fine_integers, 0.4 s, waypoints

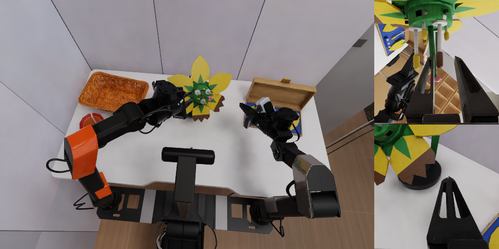R 356 -191 199, 73 65 -20, 66 -75 0, 0. L 320 9 283, 71 -53 -46, 63 19 75, 22. Camera -106 -4 889, 46 2 -89, 8 -100 1
35642,-19137,19858,-20038,-7513,-16279,0,31998,950,28319,15124,13945,2304,2181

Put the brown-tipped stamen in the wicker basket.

35643,-19113,19863,-20033,-7522,-16283,4,31830,-1301,29115,17061,14231,3109,2144
